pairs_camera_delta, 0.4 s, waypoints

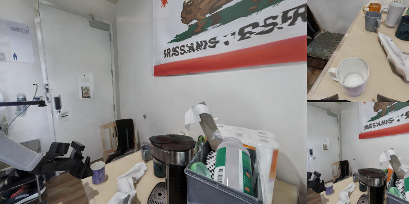R -357 381 664, 53 36 77, 81 7 -58, 73. Camera 562, -1 -99 -13

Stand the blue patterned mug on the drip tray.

position x=+15 y=+30 z=+45 rotation rx=+5.1 ry=-2.4 rz=-3.8 grip=+1
